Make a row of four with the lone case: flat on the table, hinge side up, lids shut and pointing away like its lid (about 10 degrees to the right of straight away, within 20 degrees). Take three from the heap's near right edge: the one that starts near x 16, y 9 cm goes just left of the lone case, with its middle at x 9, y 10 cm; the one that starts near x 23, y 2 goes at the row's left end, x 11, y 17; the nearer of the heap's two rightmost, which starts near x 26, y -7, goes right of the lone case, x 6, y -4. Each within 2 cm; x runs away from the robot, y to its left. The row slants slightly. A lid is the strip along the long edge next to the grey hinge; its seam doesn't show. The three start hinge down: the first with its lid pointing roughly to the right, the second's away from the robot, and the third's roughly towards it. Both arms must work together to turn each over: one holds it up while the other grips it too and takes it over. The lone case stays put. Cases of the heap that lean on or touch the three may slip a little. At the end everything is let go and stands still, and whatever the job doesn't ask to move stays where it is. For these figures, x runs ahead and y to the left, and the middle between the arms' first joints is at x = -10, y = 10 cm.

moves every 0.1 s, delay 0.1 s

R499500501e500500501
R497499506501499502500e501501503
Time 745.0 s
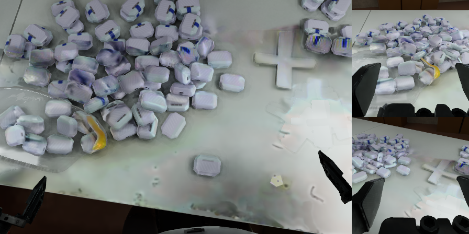C574 R570635279457527586590504544081e562644214 L435640267527526593596497473081e455648206

R492499512502497503500e502502506
R487498518503495505500e503502510
R482497523504494507500e504503513
R477496528504493508500e504503516
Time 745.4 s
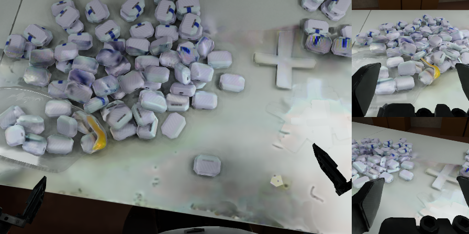C574 R567634283453523585588507547081e562645217 L435640267527526593596497473081e455648206

R471496532504491510500e505503519
R465496534503489510500e505503523
R459496534501488511500e505502525
R453497534499487510500e504501527
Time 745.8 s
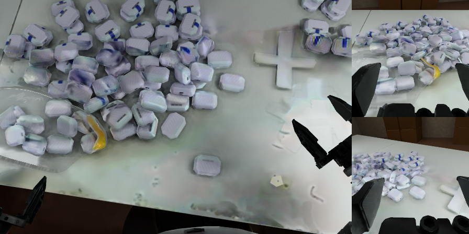C574 R557633295443512581582514555081e563646224 L435640267527526593596497473081e455648206

R446498531497486509500e504500528
R441500528495486507500e503499529
R437503523494485505500e502497530
R435506518492485503500e501496531
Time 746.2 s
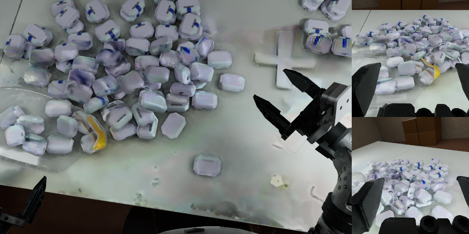C574 R539632305430508571571524566081e564646234 L435640267527526593596497473081e455648206

R434510512490485499500e501494531
R434515505489485496500e500492532
R437520499488485492500e500491530
R442525493488486488500e499489529
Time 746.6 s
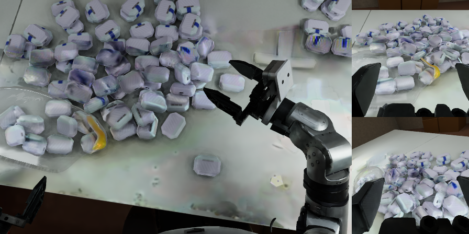C574 R516635309420517557559531574081e564644245 L435640267527526593596497473081e455648206

R449529489489488485500e499488528
R458533485490489482500e498488526
R467535484492490480500e497487524
R477536484493492478500e497486523
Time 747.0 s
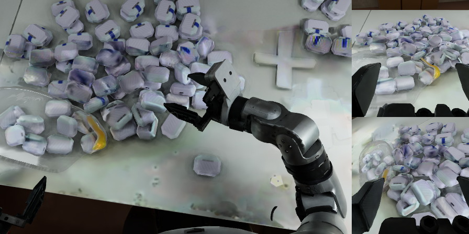C574 R499646305418539542554530579081e563640255 L435640267527526593596497473081e455648206

R486537485495494477500e498486521
R494535486497495477500e498486519
R500532488498495478500e498487517
R505528491499496479500e497487515
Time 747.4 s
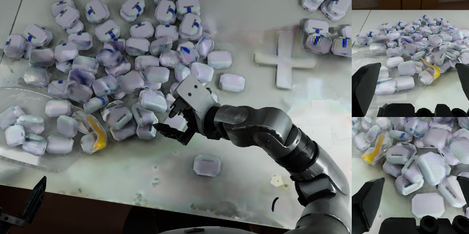C574 R495659299430563533555519581081e562635261 L435640267527526593596497473081e455648206

R509523495500497480500e497488513
R511519498501498483500e498489511
R511513500502499486500e499491509
R509508502503500490500e500493506
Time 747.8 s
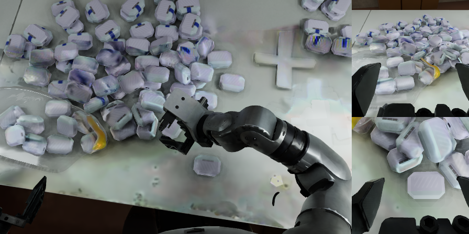C574 R497669296445578529554507584081e561632265 L435640267527526593596497473081e455648206

R505502503503500494500e500495505
R502498505502500497500e500496503
R500495506
R500494507
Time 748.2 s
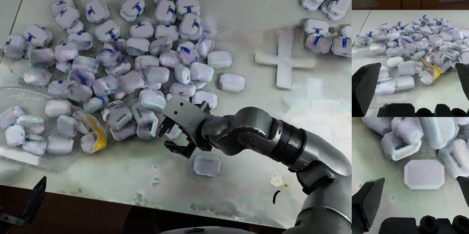C574 R500672295451582529554503584081e561631267 L435640267527526593596497473081e455648206

R498493506503500501500
R498493506503500501500
R498493507503500501500
R498493506
R499495504
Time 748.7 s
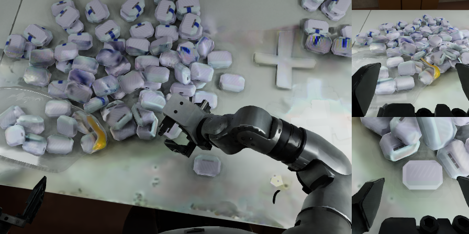C574 R500671296451582530554502584081e561631267 L435640267527526593596497473081e455648206

R500497503
R500498502
hold
hold
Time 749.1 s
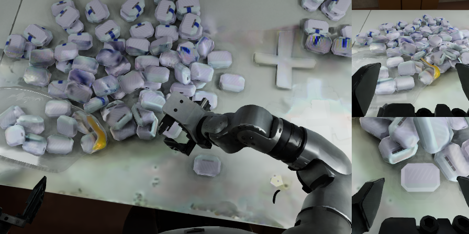C574 R499671296451581531554501584081e561630267 L435640267527526593596497473081e455648206

hold
hold
R500505501500500500484
R500509501500500500484
R501512500500500500491
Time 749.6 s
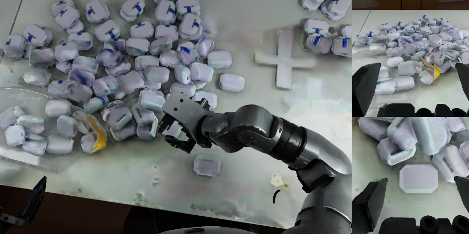C574 R499671297450581532554500584071e561630267 L435640267527526593596497473081e455648206

R501514498
R500512498
R501511498
R500511497
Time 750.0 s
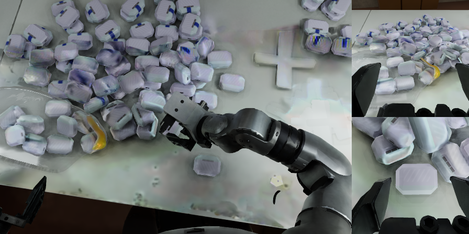C574 R500674298450580533555500584066e561631266 L435640267527526593596497473081e455648206

R499511496
R499510497
R499508496
R500508496
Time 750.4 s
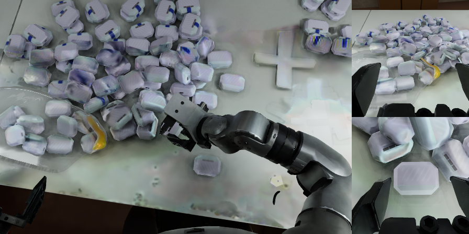C574 R500676298450580533555499584066e561632266 L435640267527526593596497473081e455648206

R499509496
R499510496
R499508496
R499508496
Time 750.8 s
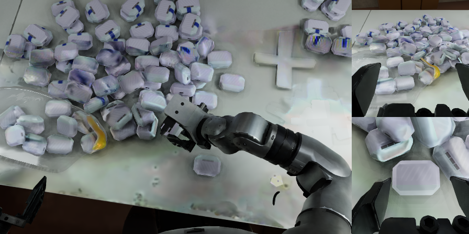C574 R500678298450580533555499584066e561632265 L435640267527526593596497473081e455648206

R499508496
R499509496
R499508496
R499508496
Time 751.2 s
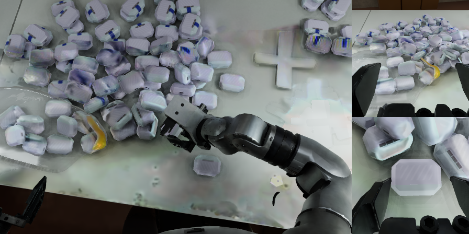C574 R500679298450580533555500584066e561633265 L435640267527526593596497473081e455648206

R500509496
R500509495
R499507495
R499505496
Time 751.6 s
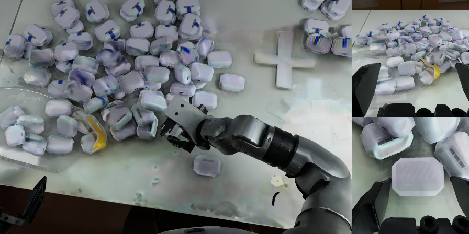C574 R500680298450580533555500584066e560633265 L435640267527526593596497473081e455648206

R500505496
R500504496
R499504496
R499503497
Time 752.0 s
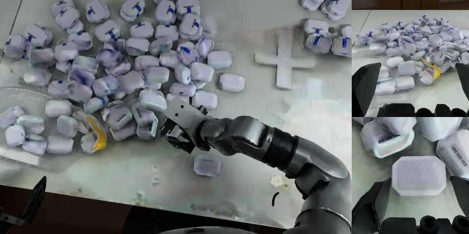C574 R500681298450580532555500584066e560633265 L435640267527526593596497473081e455648206

R500502498
hold
hold
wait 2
R500500500499500500460
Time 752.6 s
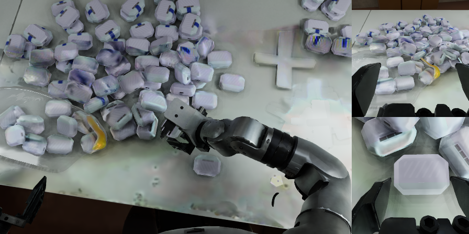C574 R500682297450581532554500584066e560634265 L435640267527526593596497473081e455648206

R500500500499500500460
R500500500500500500460
R500500500500500500460
R500500500500500500460
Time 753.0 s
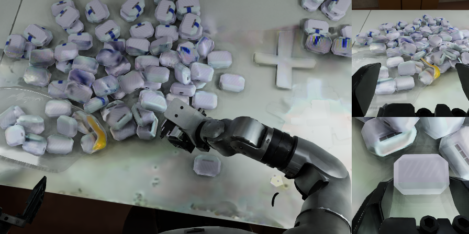C574 R500682297450581532554501584058e560634265 L435640267527526593596497473081e455648206

R503495498
R505490496501499501490
R505487495
R504484497505496506490
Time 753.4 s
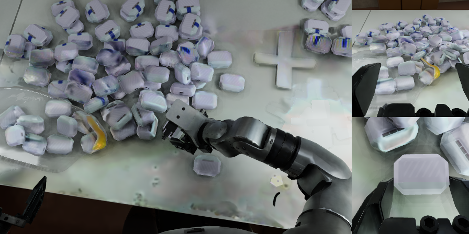C574 R501680296450581530553501585058e562633264 L435640267527526593596497473081e455648206

R504483497508493510490
R504483498510492510490
R500482497511491511490
R501481496511490511490
